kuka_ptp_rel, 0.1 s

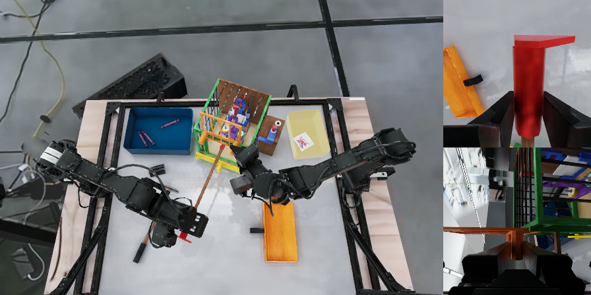R joints 17 88 60 12 66 -78, 45 -32 269, 77 62 -15, -7 -16 -98, 17. L joints -24 94 84 -57 -1 89, -152 107 174, -13 -36 -92, 36 85 -39, 21. Camera -277 -1 1026, 40 1 -92, -1 -100 -1

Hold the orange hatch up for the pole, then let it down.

R: GRIP(0.0)
L: PTP_REL {A1 -3.40, A2 0.86, A3 -1.90, A4 2.42, A5 -1.12, A6 -3.01}
L: GRIP(0.0)
